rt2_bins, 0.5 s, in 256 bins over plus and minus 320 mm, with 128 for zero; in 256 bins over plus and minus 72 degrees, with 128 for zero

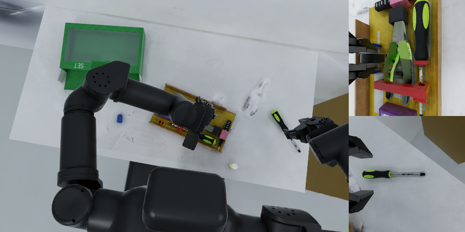R 335 -396 94, 17 16 -97, -67 74 0, 64. L 349 -48 67, 31 -7 -95, 22 97 0, 20. Camera 153 29 1191, 13 3 -99, 17 -98 0

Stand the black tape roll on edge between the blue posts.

0 128 128 128 128 128 128 97 128 128 127 128 128 128 178
